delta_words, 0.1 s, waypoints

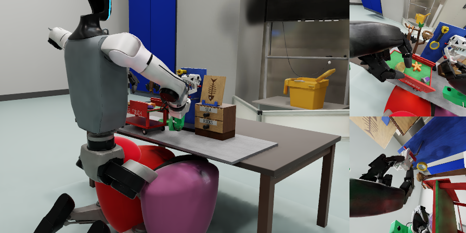R 29 182 1304, 57 -14 81, -81 1 58, 25, tips 4 70 132, 2 104 125, -42 41 60. L -181 180 1330, 40 85 -34, -82 16 -56, 19, tips 5 -72 128, 2 -100 124, -42 -40 59. Camera 352, 0 20 98, 100 0 0

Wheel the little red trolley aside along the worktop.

R right 3 down 2 tipleft 1 close 25t500500500i500501500 L right 0 tipaway 0 open 5t500499500i500501500
